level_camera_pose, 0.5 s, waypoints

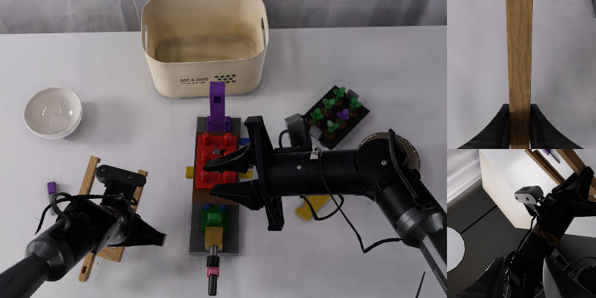R -8 678 300, -92 37 12, 22 75 -63, 31. L -170 891 301, 5 95 31, 96 4 -28, 14. Camera 968, 0 89 45, 100 0 0
R498669325408537512522575437031 L457723325505595531596504472014

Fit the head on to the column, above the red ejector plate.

R498670325408537512522575438030 L462711320529573563574525437000
